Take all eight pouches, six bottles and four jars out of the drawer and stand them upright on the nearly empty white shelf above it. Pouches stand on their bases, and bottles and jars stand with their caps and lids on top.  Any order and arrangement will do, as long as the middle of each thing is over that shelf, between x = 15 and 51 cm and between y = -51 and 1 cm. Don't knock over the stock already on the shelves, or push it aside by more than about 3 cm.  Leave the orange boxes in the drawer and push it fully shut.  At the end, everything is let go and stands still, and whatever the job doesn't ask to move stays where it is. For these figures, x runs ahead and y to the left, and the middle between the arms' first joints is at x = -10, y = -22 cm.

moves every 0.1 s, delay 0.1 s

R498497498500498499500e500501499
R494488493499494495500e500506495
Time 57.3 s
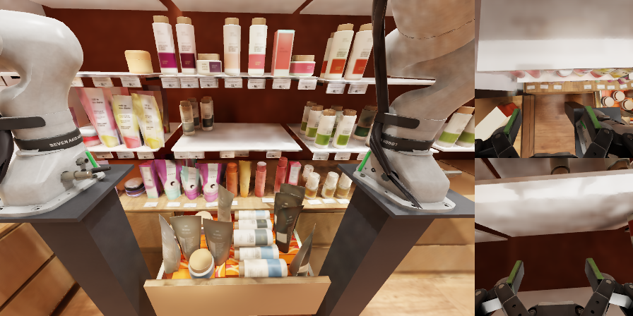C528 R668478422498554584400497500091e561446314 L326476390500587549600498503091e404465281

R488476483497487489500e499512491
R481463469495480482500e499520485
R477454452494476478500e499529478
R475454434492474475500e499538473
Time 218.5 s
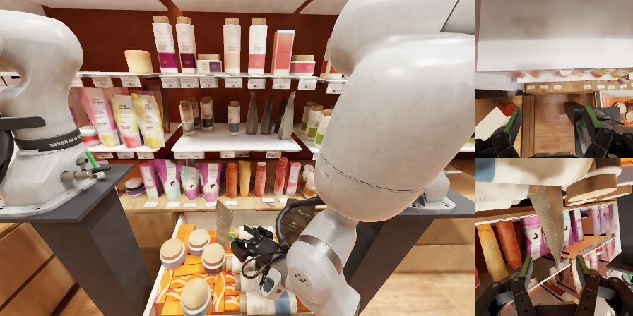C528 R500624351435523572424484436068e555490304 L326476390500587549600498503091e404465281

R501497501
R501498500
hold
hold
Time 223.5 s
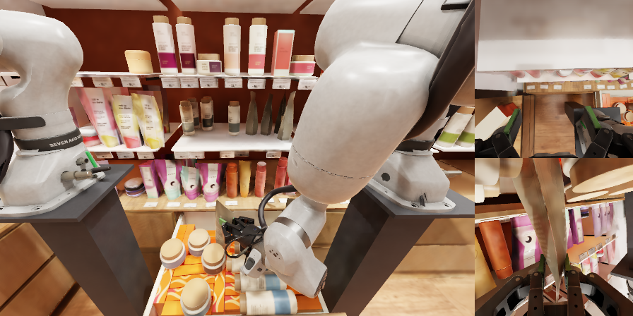C528 R489624363434522572425485435027e551491309 L326476390501587549600498503091e404465281

R500499500500501500473
R500499500500501500474
R500499500500501500474
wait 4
R500490501
R500481501
R501462503500503501490
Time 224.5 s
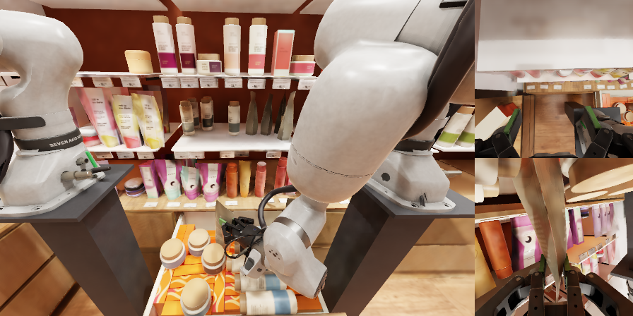C528 R489623362434522572425484436027e550489309 L326476390501587549600498503091e404465281

R502445506500506502490
R503434511500513505490
R504429515500519507490
R504433517500522509490
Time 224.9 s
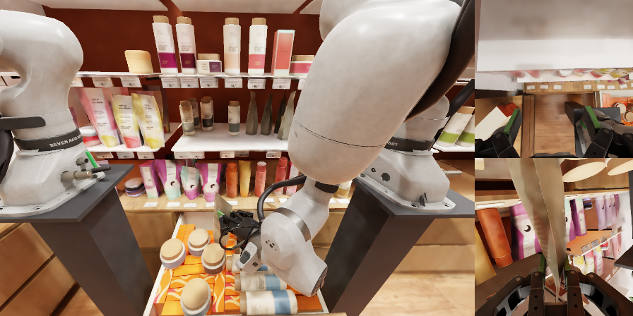C528 R488609363441520578419481444027e551479310 L326476390501587549600498503091e404465281

R503439517500523509490
R504445517500524509490
R504448516500524510490
R503450514500524510490
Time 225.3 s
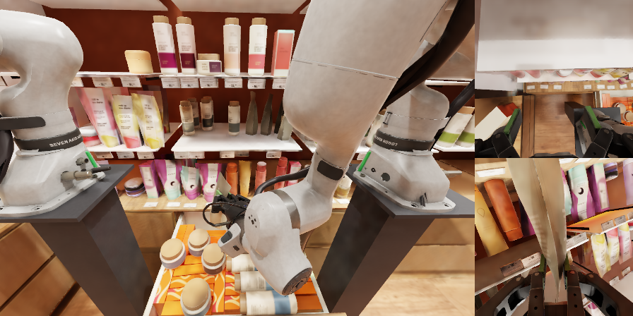C528 R488592368461515591410473466027e550467314 L326476390501587549600498503091e404465281

R500450512500524511490
R498451511500524511490
R497451511500525511490
R497451510500525511490
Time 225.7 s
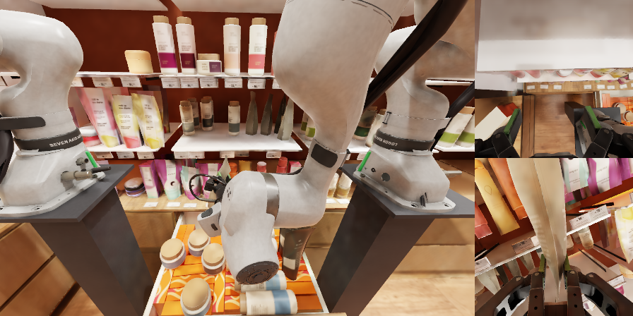C528 R489577372484513598407463490027e550460318 L326476390501587549600498503091e404465281

R496451510500524511490
R495451510500524511490
R495451510500524511490
R494451510501524511490
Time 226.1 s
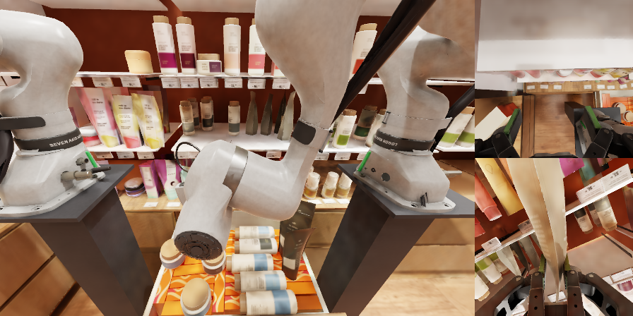C528 R489562376509514599412455515027e550455323 L326476390501587549600498503091e404465281

R494450510501524512490
R493451510501524512490
R493451509501524512490
R493451511502524512490
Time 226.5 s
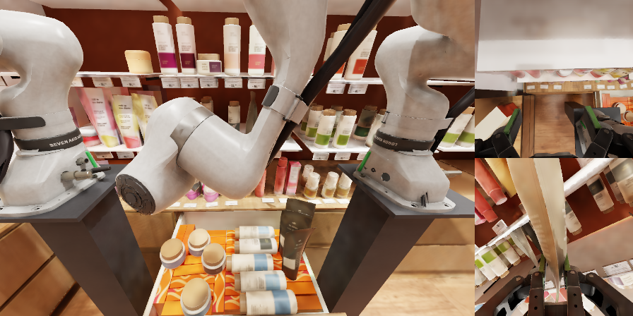C528 R489548379533516593424447537027e549452328 L326476390501587549600498503091e404465281

R494451512502524512490
R499458519502521510490
R505465525502517508490
R504479519502510506490
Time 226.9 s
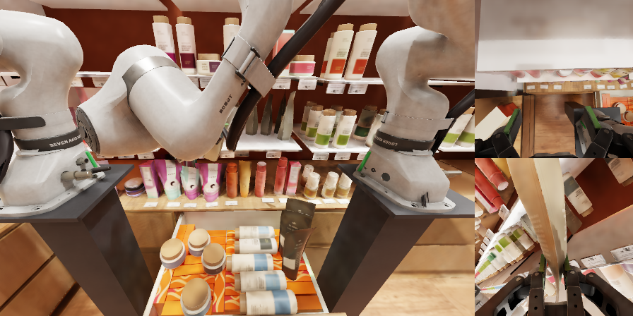C528 R490534385552521583439441553027e548449333 L326476390501587549600498503091e404465281

R503488510503505504490
R500495501503501503490
R499497496504500502490
R499498495504499502490
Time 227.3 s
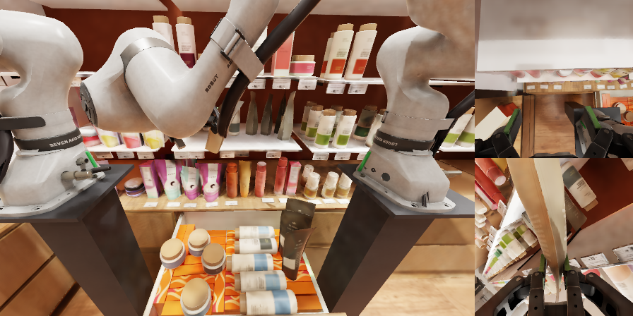C528 R491532389556522580443440557027e548448336 L326476390501587549600498503091e404465281

R498497496504499502490
R498498497504499502490
R499498499504500502490
R499499501503500502490
